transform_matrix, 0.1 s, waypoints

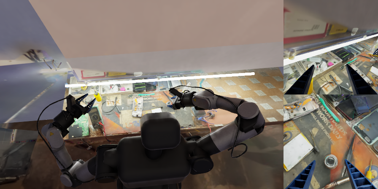R 366 -176 59, 34 50 -80, 83 -55 0, 60. L 368 325 224, 75 -65 -12, -63 -76 17, 61. Camera -122 40 1145, 46 -2 -89, -9 -100 -2
right matrix: 0.441 0.832 0.336 0.366 0.663 -0.555 0.503 -0.176 0.605 0.001 -0.796 0.059; gripper: 0.060
left matrix: 0.203 -0.629 0.751 0.368 0.049 -0.759 -0.649 0.325 0.978 0.168 -0.123 0.224; gripper: 0.061

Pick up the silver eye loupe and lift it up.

right matrix: 0.446 0.830 0.335 0.370 0.651 -0.558 0.514 -0.170 0.614 -0.011 -0.790 0.035; gripper: 0.056
left matrix: 0.205 -0.630 0.749 0.367 0.048 -0.758 -0.650 0.325 0.978 0.169 -0.125 0.225
